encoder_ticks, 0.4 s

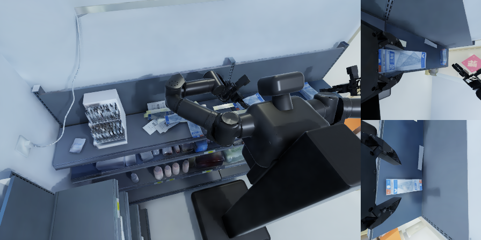R joints 114 -59 -90 -96 -81 14 30, 310 -678 142, 68 4 -73, 5 -100 -1, 103. L joints 87 138 82 -125 79 35 -7, 327 -98 137, 0 -74 -67, -100 -2 2, 75. Camera -367 512 1027, 59 -14 -80, -23 -97 0
3347,1377,1025,959,1124,2205,2394,103,3040,3613,2977,626,2948,2441,1969,75

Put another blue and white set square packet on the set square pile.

3340,1334,993,914,1169,2238,2435,103,3042,3617,2977,629,2949,2440,1969,62
